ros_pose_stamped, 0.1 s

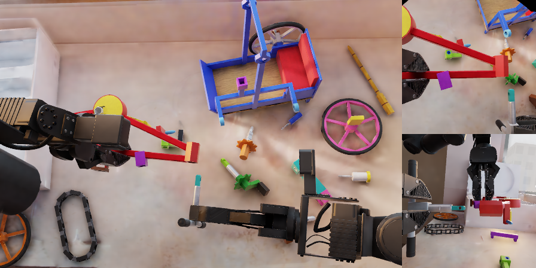R 275 51 140, 12 98 -16, 10 -17 -98, 18. L 388 198 139, 7 -35 -93, -99 11 -11, 12. Camera 159 0 909, 32 6 -94, 2 -100 -6
right_pose: {position: {x: 0.2754, y: 0.0509, z: 0.1405}, orientation: {x: -0.760, y: 0.002, z: -0.078, w: 0.645}}
right_gripper: {position: 0.0179}
left_pose: {position: {x: 0.3878, y: 0.1976, z: 0.1393}, orientation: {x: 0.647, y: -0.740, z: 0.157, w: 0.091}}
left_gripper: {position: 0.0122}

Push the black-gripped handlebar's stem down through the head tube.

right_pose: {position: {x: 0.2935, y: 0.0694, z: 0.1387}, orientation: {x: -0.731, y: 0.004, z: -0.085, w: 0.677}}
right_gripper: {position: 0.0000}
left_pose: {position: {x: 0.3876, y: 0.1976, z: 0.1392}, orientation: {x: 0.647, y: -0.740, z: 0.157, w: 0.091}}
left_gripper: {position: 0.0000}
